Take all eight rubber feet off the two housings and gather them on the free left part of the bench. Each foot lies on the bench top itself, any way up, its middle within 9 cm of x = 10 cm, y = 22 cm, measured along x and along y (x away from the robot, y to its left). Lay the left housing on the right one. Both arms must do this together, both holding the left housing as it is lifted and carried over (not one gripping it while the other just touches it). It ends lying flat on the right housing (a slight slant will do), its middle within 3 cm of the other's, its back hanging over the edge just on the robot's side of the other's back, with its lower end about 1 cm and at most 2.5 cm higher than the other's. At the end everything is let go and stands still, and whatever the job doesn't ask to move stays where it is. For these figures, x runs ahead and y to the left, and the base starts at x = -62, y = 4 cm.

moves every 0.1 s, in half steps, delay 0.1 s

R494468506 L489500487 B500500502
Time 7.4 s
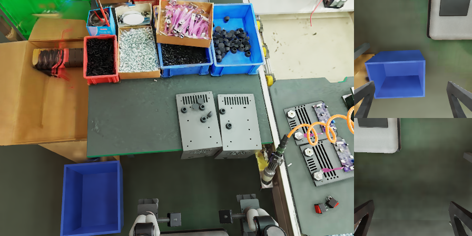C571 R576744239500600498494502600089e634655191 L490742235502600500504500400090e434656179

R483434511 L475500473
R473390523 L466502462
R471366526 L464502462
R466358530e474420499 L466502462e504452456
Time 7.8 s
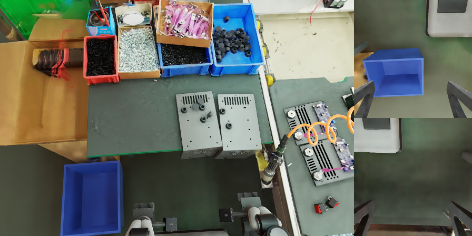C571 R573727242500600497495503600089e632648191 L485742230502600500503500400090e434651173

R462360532504496500500e468420500 L466502462e508450456
R445376559504486500460 L463492474
R427396580504476500460 L461488484506498502500
R415442595504466500467 L464498468
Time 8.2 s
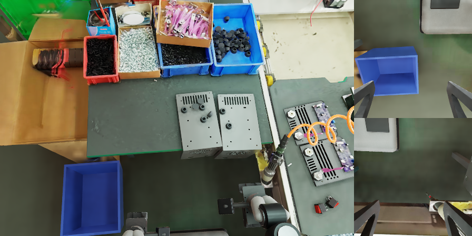C571 R564703252500600498489502599055e625639196 L479743222503600498504498400090e435644165

R408474605504458500487 L468498468
R404492609502456500500e419512586 L469496476
R404500607500456502500e409514581 L473498478e514474463
R411496595502462500500 L485498489e513480479
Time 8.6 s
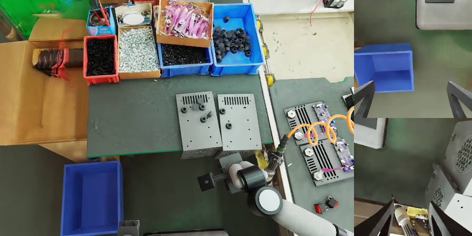C571 R549701275500600499462501593042e612641211 L474743215503600497504497400090e436640158

R417492586502466500500 L490492507506500502500
R437498557500474500500 L503490520508502500500
R458508534498482502500e447496521 L504498506
R477504513498490502500e470486506
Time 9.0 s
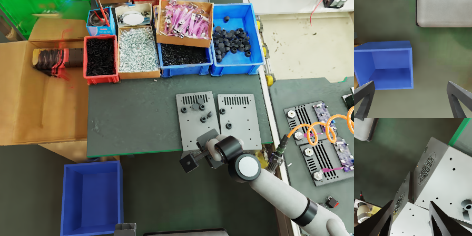C571 R537701288501600499446502584042e599644220 L472742215502600499505499400090e437638155

R488494507
R488486501
R492492502
R492494502
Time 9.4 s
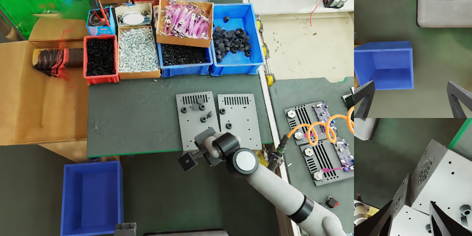C571 R537701289501600498446502584042e597643220 L472742216502600499505499400090e437638155

R492494500
R494496500
hold
hold
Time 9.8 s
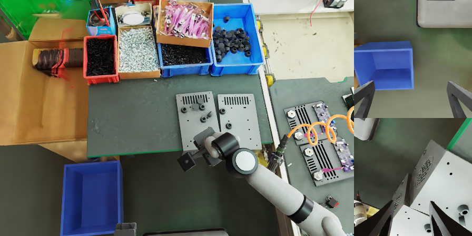C571 R536700289500600499446501584042e596643221 L472742216502600499505499400090e437638156

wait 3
B504502500
B508504500
B513507500
B516509500
B517509500
B517510500
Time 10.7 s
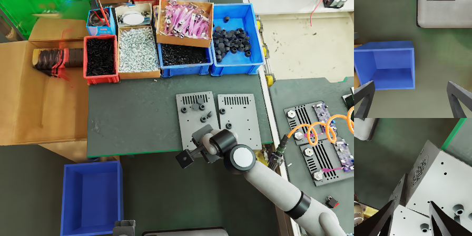C571 R534700292500600499445501584042e595643224 L470742219502600499505499400090e435638159

B517509500
B517509500
B517509500
B516510500
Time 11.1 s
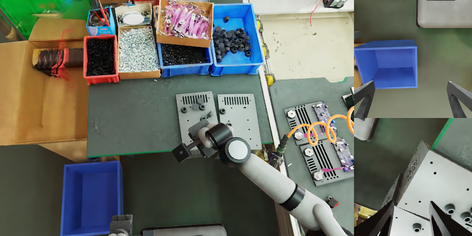C571 R532700296500600499445501584042e592643228 L468742223502600499505499400090e433638163

B516510500
B516510500
B517510500
B517509500
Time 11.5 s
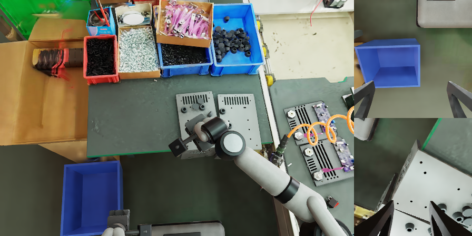C571 R529700300500600499445501584042e590643232 L465742227502600499505499400090e430638167

B517509500
B517509500
B517509500
B517510500
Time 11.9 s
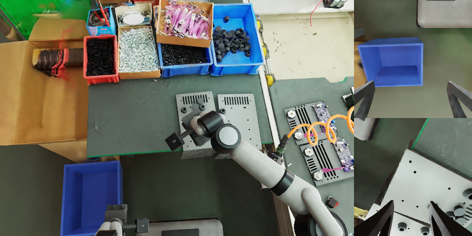C571 R527700304500600499445501584042e587643236 L463742231502600499505499400090e428638171

B517510500
B517510500
B517510500
B517509500
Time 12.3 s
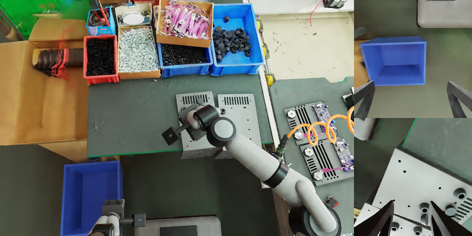C571 R524700308500600499445501584042e585643240 L460742235502600499505499400090e425638175

B517509500
B517509500
B516509500
B516510500
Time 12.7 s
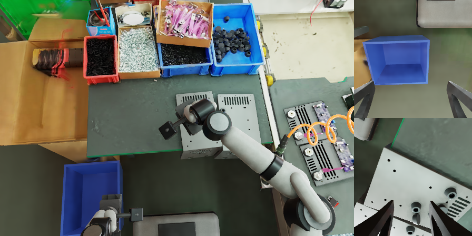C571 R522700313500600499445501584042e582643244 L458742240502600499505499400090e423638179

B516510500
B517510500
B517509500
B517509500
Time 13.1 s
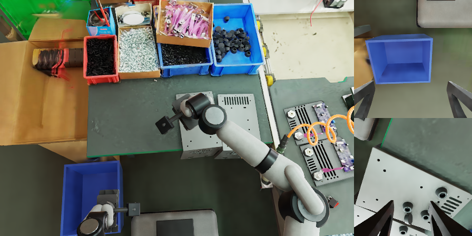C571 R519700317500600499445501584042e580643248 L455742244502600499505499400090e420638183

B517509500
B517509500
B517510500
B517510500
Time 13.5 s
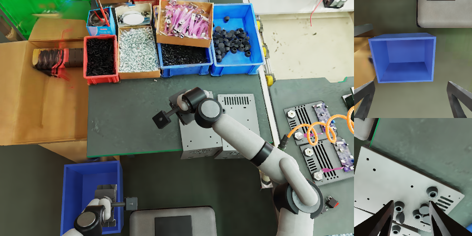C571 R517700321500600499445501584042e577643253 L453742248502600499505499400090e418638187

B517510500
B517510500
B517509500
B517509500
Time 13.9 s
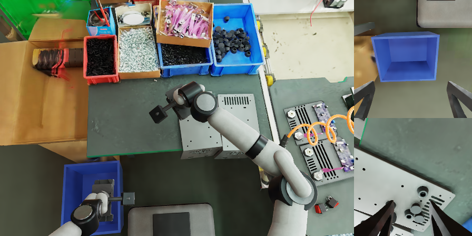C571 R514700325500600499445501584042e575643257 L450742252502600499505499400090e415638192

B517509500
B516509500
B512507500
B508505500
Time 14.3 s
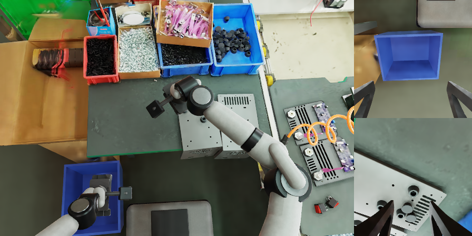C571 R512700329500600499445501584042e573643260 L448742256502600499505499400090e413638195

B504503500
hold
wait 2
R521514509
R541530518502500498500
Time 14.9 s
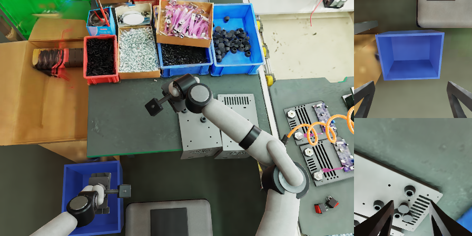C571 R511700330500600499444501583042e572643261 L447742257502600499505499400090e412638196

R545542523
R543550519e506504496
R524548507e498500498
R510538501
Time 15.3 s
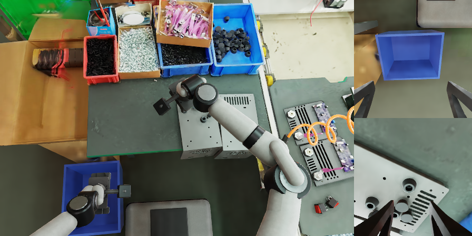C571 R520710333502600500446501584042e574644261 L447742257502600499505499400090e412638196

R498512502
R498508498
R498506498
R498506498
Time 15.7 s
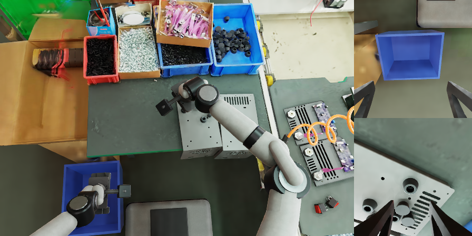C571 R519710334501600501446500584042e574644261 L447742257502600499505499400090e412638196

R498506498
R498506498
R498506498
R498504498
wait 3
R502522498
R504544498
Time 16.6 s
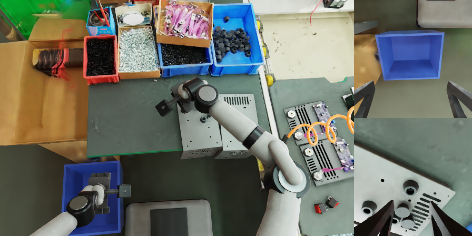C571 R519711334501600501445499584042e574646262 L447742257502600499505499400090e412638196

R504550494
R502538498
R498516502
R498506502
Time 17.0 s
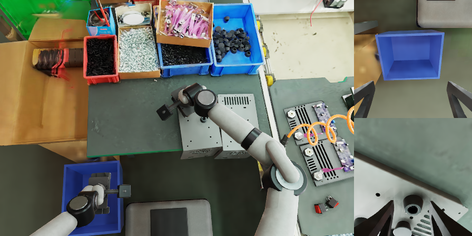C571 R519719333500600500445500583042e574648262 L447742257502600499505499400090e412638196

R502504502
R504506502
R504504502500504500471e494492500
R504502502500504500471e492490498
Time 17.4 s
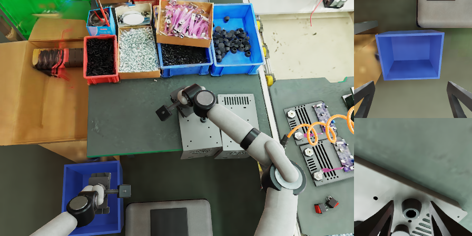C571 R519721333500600500445500583030e574648262 L447742257502600499505499400090e412638196

R504500500500502498483
R502498500500500500490
R502500500500500500490
R502498502500502500490
hold
R498466500
R494432500
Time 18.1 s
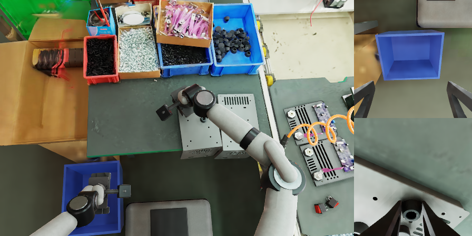C571 R519720333500600500446500584024e572647262 L447742257502600499505499400090e412638197

R444432503
R391450506
R354486498
R346504494498494498490
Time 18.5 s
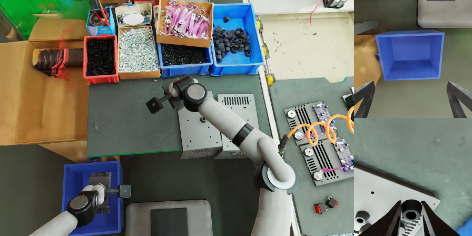C571 R504710334500600501447500585024e562645264 L447742257502600499505499400090e412638197

R380530497
R414558495
R458564494e458526506
R490554499e482516501
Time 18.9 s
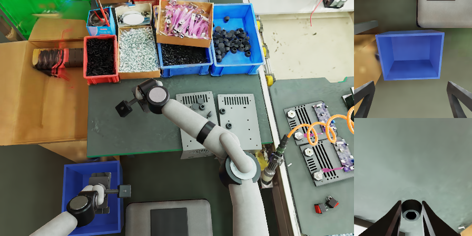C571 R485719334501600500445501584024e547650268 L447742257502600499505499400090e412638197

R500530500
R498516502
R496510500500500502514
R498506500500500502511
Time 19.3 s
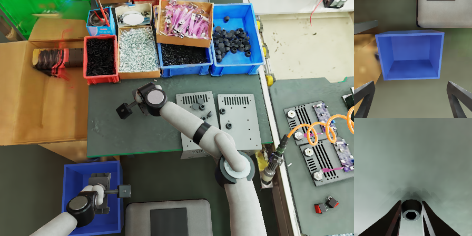C571 R485723334501600500446501584025e545652268 L447742257502600499505499400090e412638196

R500502500500498500508
R500500500
hold
hold
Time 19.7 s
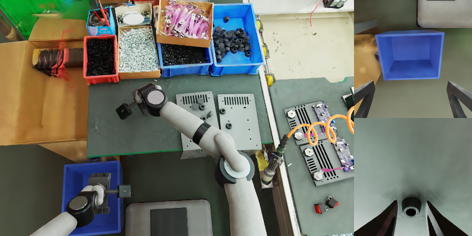C571 R485723334501600500446500584033e545651268 L447742257502600499505499400090e412638196

hold
R500468500
R502432500
R542412505502506500509
R586412509502510502509
R637450514500518500506
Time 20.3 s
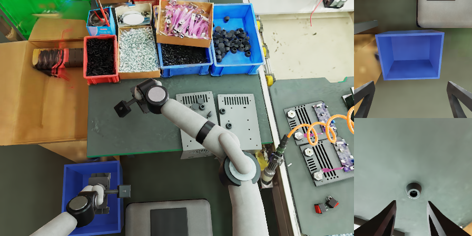C571 R489709333499600500445499584041e551646266 L447742257502600499505499400090e412638196

R659478518500522498500
R652494511500520498500e586470469
R638490510502516500500e574472466
R604490510504512500500
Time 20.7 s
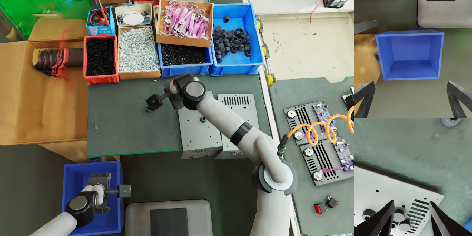C571 R519708335501600499457502590041e567641262 L447742257502600499505499400090e412638196

R578500509502510500500
R540520502
R510532499
R498524496
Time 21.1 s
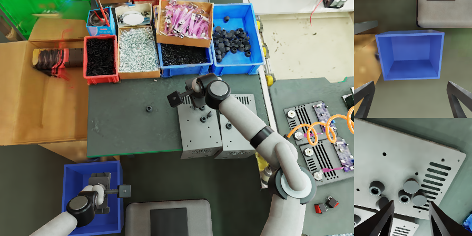C571 R530710337501600500462500593041e573639259 L447742257502600499505499400090e412638196

R498512496
hold
hold
R498496500
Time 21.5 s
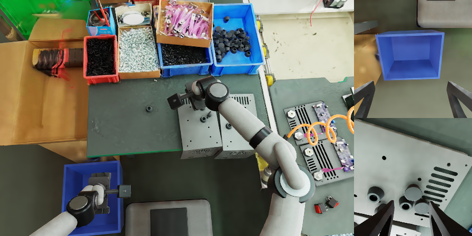C571 R530712336501600499462501592041e574641259 L447742257502600499505499400090e412638197

R498496500
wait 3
R498518502
R498540502
R500542500
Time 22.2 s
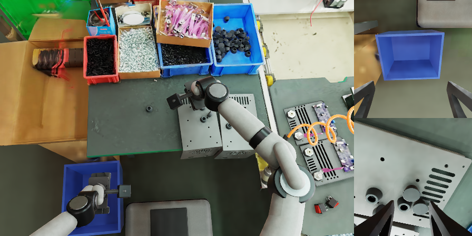C571 R529713337500600501461499592041e574641259 L447742257502600499505499400090e412638197

R502540496
R504520500
R504512500
R504510500
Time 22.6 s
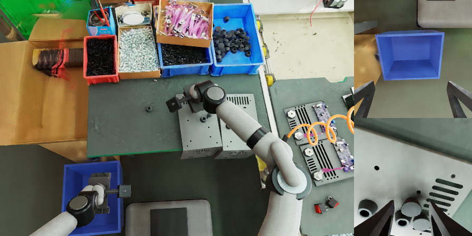C571 R529718336500600500461500592041e574643260 L447742257502600499505499400090e412638197

R504512500
R504510500500500500472
R502508500500500500472
R504506500500502500483
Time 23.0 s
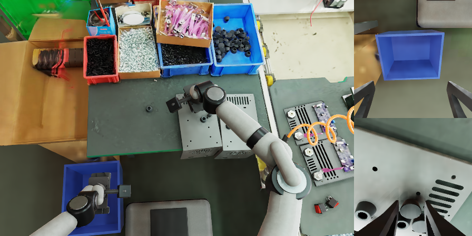C571 R529719336500600500461500592024e574644260 L447742257502600499505499400090e412638197

R504506500500502498490
R504506498498502498490
R504504498498502500490
R502504498
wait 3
R498472500
R494440498
R451434485502494500490
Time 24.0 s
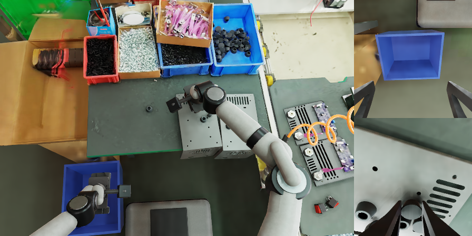C571 R529717335501600498461502592024e572643260 L447742257502600499505499400090e412638197

R401436480506488500490
R366468464502482500490
R352486456500480502490
R356494456500480502490
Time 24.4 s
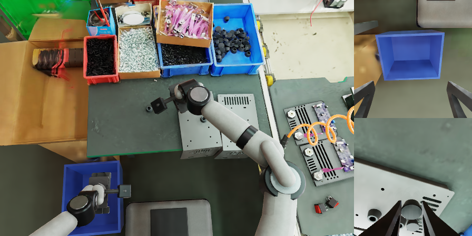C571 R509711331501600500455500589024e565640261 L447742257502600499505499400090e412638197

R362496458500482500490
R390518468500486500490
R419542478502488500490
R461548490
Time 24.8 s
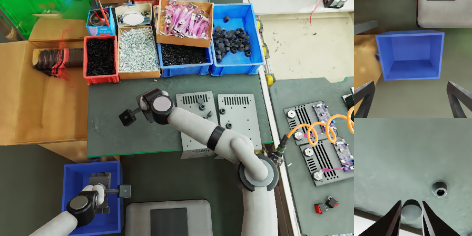C571 R486715323500600500446501584024e554643265 L447742257502600499505499400090e412638197

R492544500
R500524504
R500512504
R498502504502500500514
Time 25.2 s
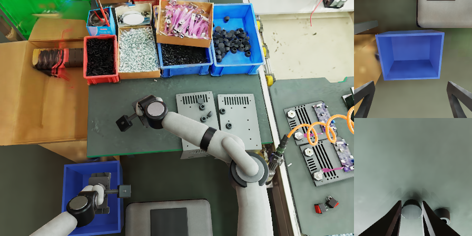C571 R486722323501600499446501584024e552647266 L447742257502600499505499400090e412638197

R496496504502500500511
R496496504502500500508
R496494502
R496494502
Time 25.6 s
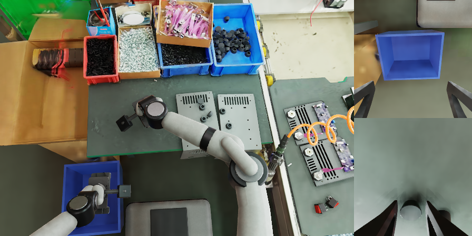C571 R486722324501600500446501584033e552646266 L447742257502600499505499400090e412638196

R496494502
R498494502
R498496502
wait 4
R500464500
R500428500
R525414509502480500509
R557422521504462498509
R586460531506456496506
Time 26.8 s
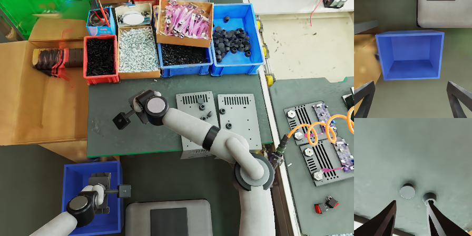C571 R487708325500600502433498574040e555641264 L447742257502600499505499400090e412638196

R594486536506454494500
R590498533506450496500
R586500531506450496500
R590502531506450496500
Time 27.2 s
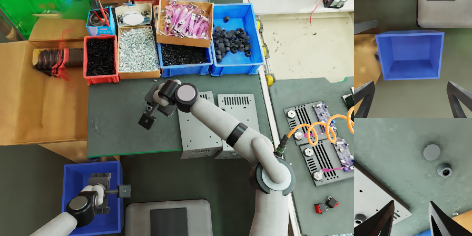C571 R504706331502600508411498545041e564641263 L447742257502600499505499400090e412638196

R588502533506450496500
R586502533506450498500
R584504531504450498500
R582504529504452496500
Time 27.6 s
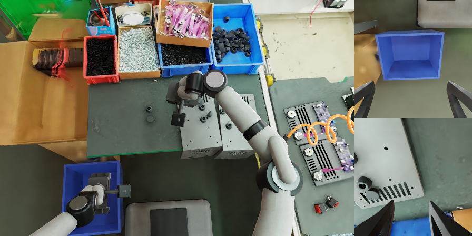C571 R520704338499599514400498508041e569644263 L447742257502600499505499400090e412638196

R577508525504452496500
R549516515502460498500
R535526510500470500500
R520540501498484500500
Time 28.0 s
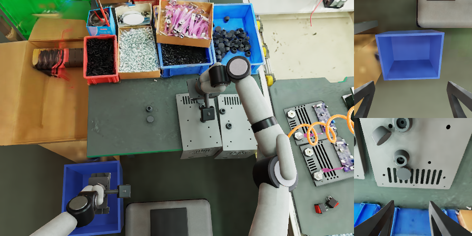C571 R533704343497598519402501480041e569649266 L447742257502600499505499400090e412638196

R508548496496494500500
R500534496
R500512498
hold
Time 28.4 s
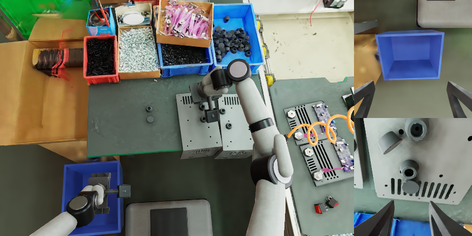C571 R534711343497599517403501478041e570655268 L447742257502600499505499400090e412638196

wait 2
R502520500
R504542502
R506550500
R506546498
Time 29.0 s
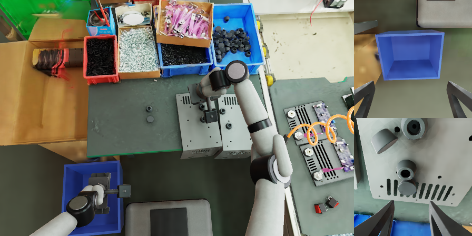C571 R534716343497599517403501476041e570658268 L447742257502600499505499400090e412638196

R500522500
R500508502e504494496
R500506500e504490496
R506506502
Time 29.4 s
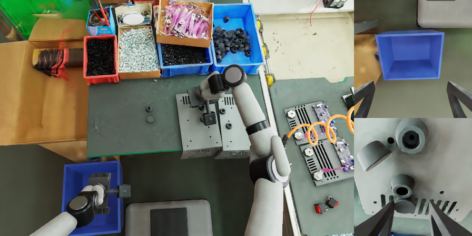C571 R533719342496599516403500475041e571660268 L447742257502600499505499400090e412638196

R508502504502504500472
R508502504502504500472
R506502502500502500483
R504504500500500500490e498492498
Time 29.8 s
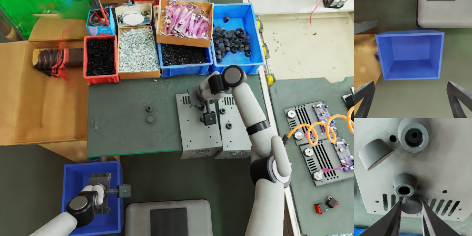C571 R534719343496598517403500477024e571660268 L447742257502600499505499400090e412638196

R502504498500500500490
R504502500500502498490
hold
hold
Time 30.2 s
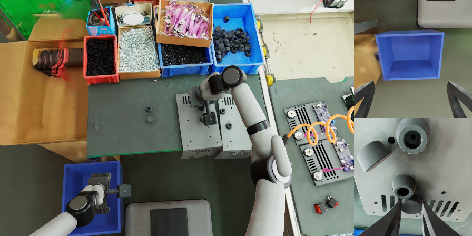C571 R534719343496598517403500477024e571658268 L447742257502600499505499400090e412638196

hold
hold
R498472498
R496440498
R453432477502512502490
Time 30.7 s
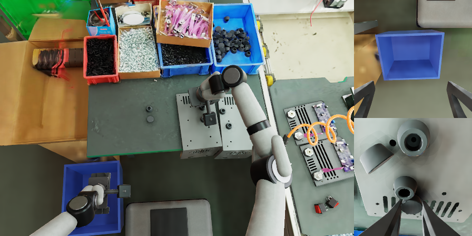C571 R535716342496599516402500479024e571654266 L447742257502600499505499400090e412638196

R417442455502522500490
R392468434502526500490
R395480438504532498490
R397490434502532498490
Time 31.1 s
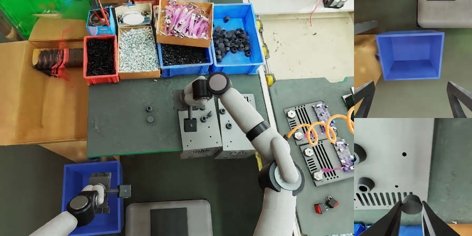C571 R515710331499598517400499499024e570643262 L447742257502600499505499400090e412638197

R393496434500532500490
R390498430500530500490
R384500427500528500490
R407524441500520500490
